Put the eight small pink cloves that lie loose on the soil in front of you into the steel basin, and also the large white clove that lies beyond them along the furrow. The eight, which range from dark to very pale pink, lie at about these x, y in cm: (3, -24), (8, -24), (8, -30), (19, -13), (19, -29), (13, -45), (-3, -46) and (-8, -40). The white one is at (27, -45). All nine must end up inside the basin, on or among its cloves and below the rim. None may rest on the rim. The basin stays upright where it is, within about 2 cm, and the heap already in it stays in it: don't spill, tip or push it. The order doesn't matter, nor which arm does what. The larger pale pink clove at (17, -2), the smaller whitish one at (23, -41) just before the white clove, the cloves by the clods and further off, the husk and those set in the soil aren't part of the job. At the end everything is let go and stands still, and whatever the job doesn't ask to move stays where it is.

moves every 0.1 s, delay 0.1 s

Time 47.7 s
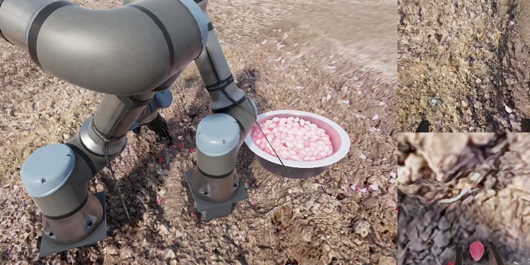C538 R467687476539591514497486599029 L370557441486588545595499531088

hold
R500500500500500500478
R500500500500500500489
R500500500500500500489
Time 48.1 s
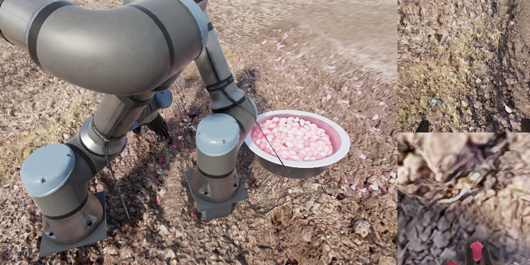C538 R467687476539591514497486599011 L370557441486588545595499531088

R500495500500500500489
R500490500
R500478500
R500466500
R500465500
R500467500
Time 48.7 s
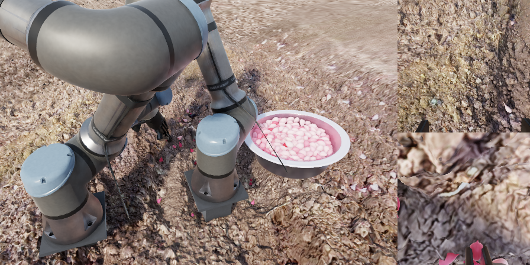C538 R467682476539591514497486599011 L370557441486588545595499531088

R500476500
R500485500
R499491500
R499495500
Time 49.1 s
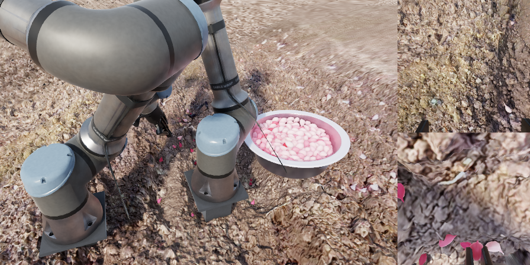C538 R467677475539591514497486599011 L370557441486588545595499531088

R499497500
R499498500
hold
hold
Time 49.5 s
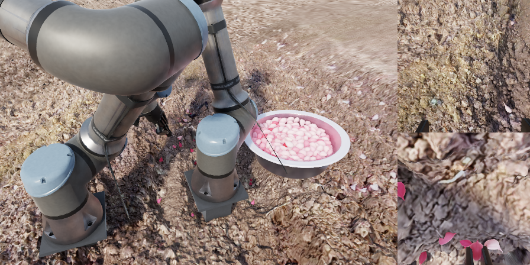C538 R467676476539591514497486599011 L370557441486588545595499531088

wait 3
R502494501500502501490
R504487502500504502490
R515470506499510504490
R525456511499516506490
R545442516498525509490
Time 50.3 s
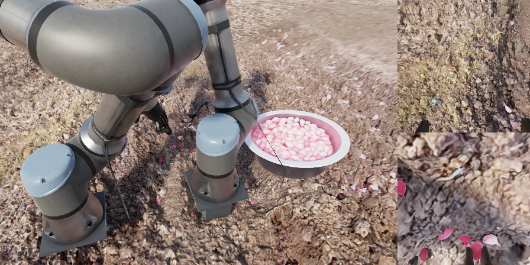C538 R469671476538592512502486599011 L370557441486588545595499531088

R561433520497531511490
R580434519497535512490
R593437517497537513490
R604445511497536513490
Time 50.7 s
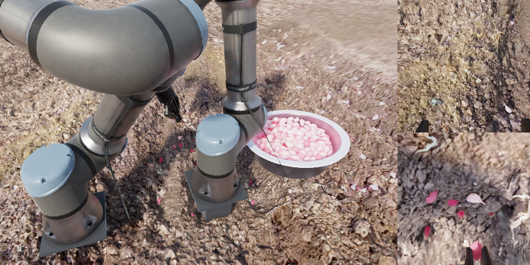C538 R484656481531595501528490595011 L370557441486588545595499531088

R610451505497535513490
R614459497497533512490
R616464490497532512490
R617470481497531511490
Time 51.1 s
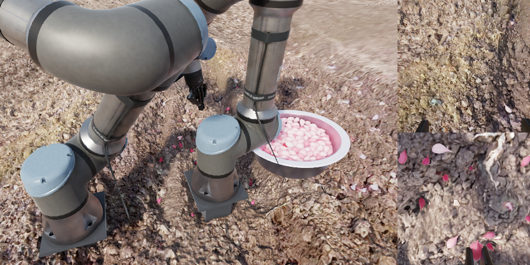C538 R510645482519598491555497583011 L370557441486588545595499531088

R617474473498530511490
R615479464498529511490
R614482457498529511490
R610486448498528511490
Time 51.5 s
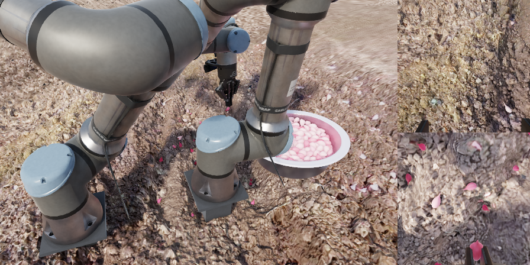C538 R538639476507599486574504567011 L370557441486588545595499531088

R607489441498529511490
R600494434497528510490
R594498429497529510490
R581505429497527510490
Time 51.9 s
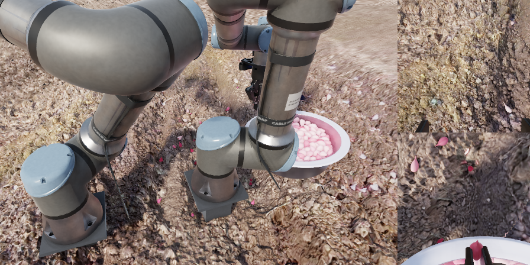C538 R563636462495599484587512547011 L370557441486588545595499531088

R569511430498525509490
R553517439498522508490
R540522448498519507490
R527521462499515506515
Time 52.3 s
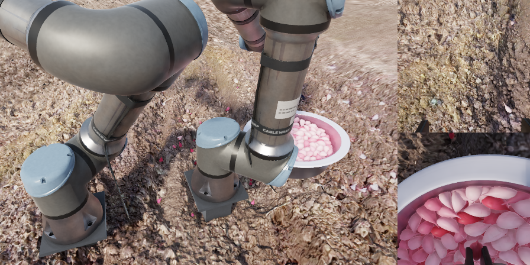C538 R579639447484597484594520529011 L370557441486588545595499531088

R517520473499511505515
R510515483499507503515
R505510490499504502515
R503507494500502501515
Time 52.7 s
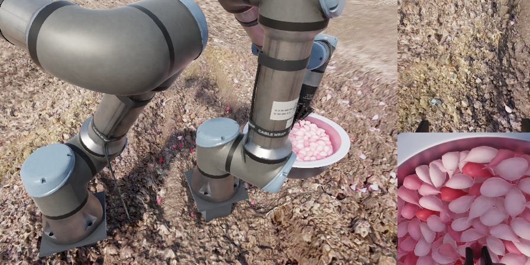C538 R583643441480597485595523520026 L370557441486588545595499531088

R501504497
R501503498
R500502498
R500502498
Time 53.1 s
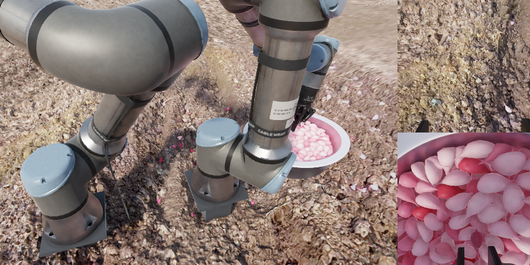C538 R584643440479597485595523520026 L370557441486588545595499531088

hold
hold
hold
hold
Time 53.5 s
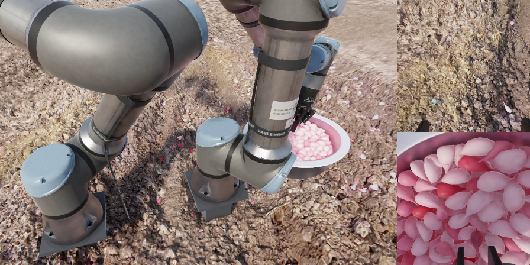C538 R584644440479597485595524519026 L370557441486588545595499531088

hold
R498494504499501500500
R496489508499502499500
R485481522498505498500
R474475537498507497500
R456476554497510496500
R440478567497513496500
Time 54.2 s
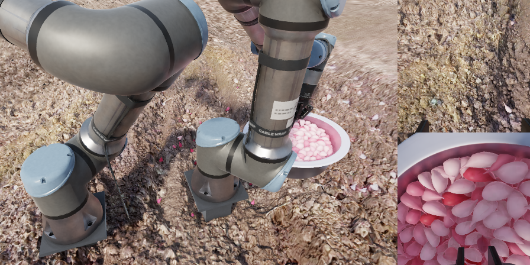C538 R579640446480597484596523515026 L370557441486588545595499531088

R425486573497514496500
R414492574496515495500
R405499570496515495500
R399505566496515495500
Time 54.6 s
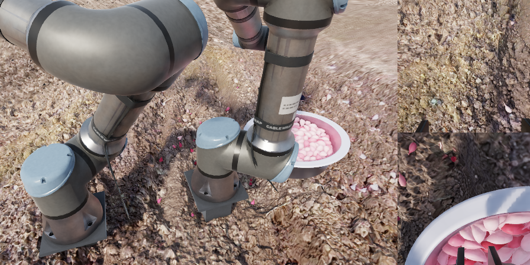C538 R562637463481597483598519502026 L370557441486588545595499531088

R394511559496515495500
R390516552496515495500
R387521543496516495500
R385525537496516495500
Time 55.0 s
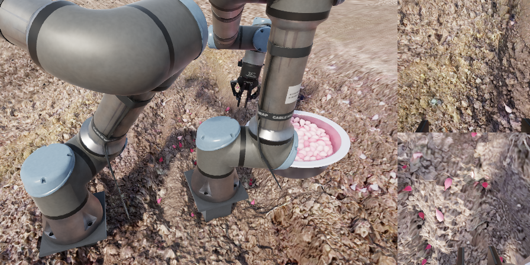C538 R537639477483597482598515489026 L370557441486588545595499531088

R385531528495517495500
R385536522495517495500
R387545513495518494500
R390552507495519494500
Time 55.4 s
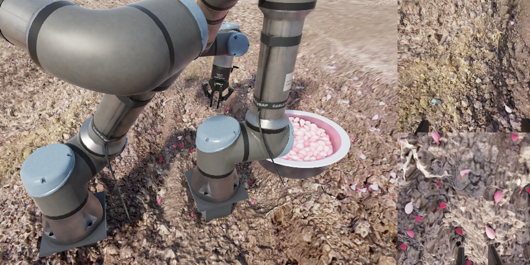C538 R509647484485597481596510475026 L370557441486588545595499531088

R400559500495518494500
R411564495495518494500
R429563493495516495500
R445561492496513496500
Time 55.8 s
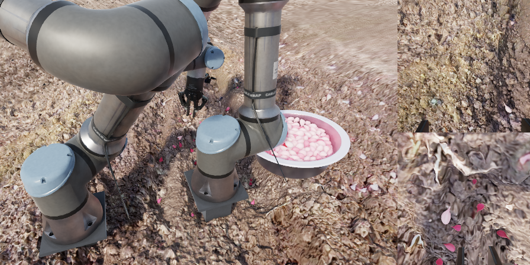C538 R486661485487597479592504460026 L370557441486588545595499531088

R462550493497510497500
R475539494498507498500
R485526496499504499500
R492515498
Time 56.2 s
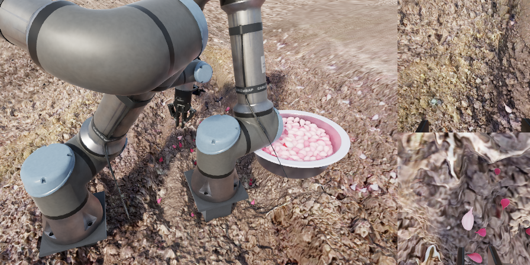C538 R477673483487597477588501453026 L370557441486588545595499531088

R496508499
R498504499
R498502500
hold
